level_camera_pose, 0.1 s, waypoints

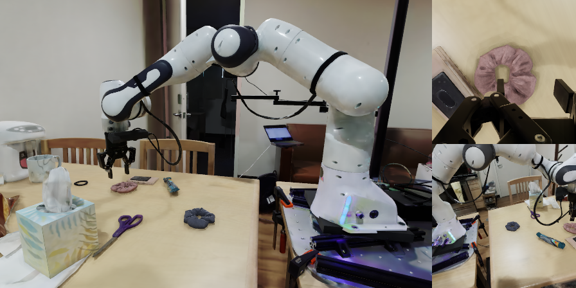R -369 312 837, 0 100 1, -65 1 -76, 61. Camera 387, 0 22 98, 100 -2 0
R408578459500600501435501424061

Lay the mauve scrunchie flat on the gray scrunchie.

R408579459500600500435500424062
